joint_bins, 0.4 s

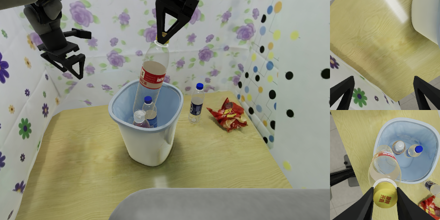R joints -103 32 -58 -101 59 69 -56, 419 65 546, -1 38 -92, 99 -14 -6, 28. L joints -86 50 -72 -71 31 68 -63, 520 365 389, 4 -3 -100, -51 -86 0, 76. Torso joints 704. Base. Camera 63 61 686, 70 0 -72, 0 -100 0

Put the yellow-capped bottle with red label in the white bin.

140 113 112 140 111 127 138 0 128 128 128 128 128 128 128 217 128 128 128 128
